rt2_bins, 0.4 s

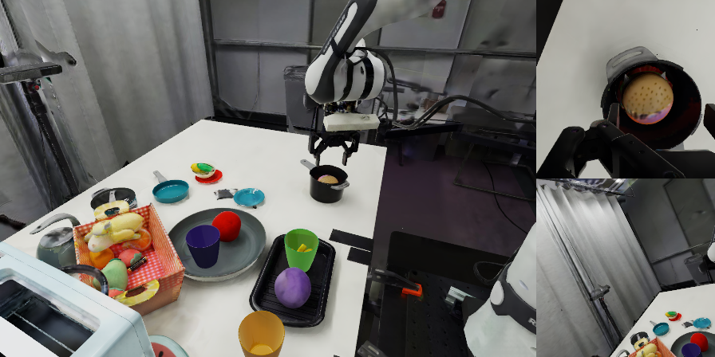R 388 -404 124, 1 2 -100, 86 50 2, 79. Camera 250 404 563, 33 -79 -52, -92 -39 0

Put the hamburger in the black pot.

0 126 130 148 128 127 129 0
